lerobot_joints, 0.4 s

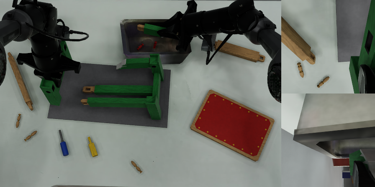R joints 9 165 -127 67 52 72, 535 -26 99, 19 79 -58, -97 23 -1, 14. L joints -9 136 -88 2 58 -3, 382 243 102, -17 1 -99, -15 -99 1, 14. Camera -23 23 955, 40 1 -92, 2 -100 0
{"right_j1.pos": 9.4, "right_j2.pos": 165.2, "right_j3.pos": -126.7, "right_j4.pos": 66.6, "right_j5.pos": 52.3, "right_j6.pos": 71.6, "right_grip.pos": 14, "left_j1.pos": -8.7, "left_j2.pos": 135.6, "left_j3.pos": -88.1, "left_j4.pos": 1.9, "left_j5.pos": 58.1, "left_j6.pos": -2.5, "left_grip.pos": 14}

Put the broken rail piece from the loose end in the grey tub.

{"right_j1.pos": 9.5, "right_j2.pos": 166.4, "right_j3.pos": -126.5, "right_j4.pos": 67.4, "right_j5.pos": 51.6, "right_j6.pos": 70.7, "right_grip.pos": 31, "left_j1.pos": -8.7, "left_j2.pos": 135.6, "left_j3.pos": -88.1, "left_j4.pos": 1.9, "left_j5.pos": 58.1, "left_j6.pos": -2.5, "left_grip.pos": 0}
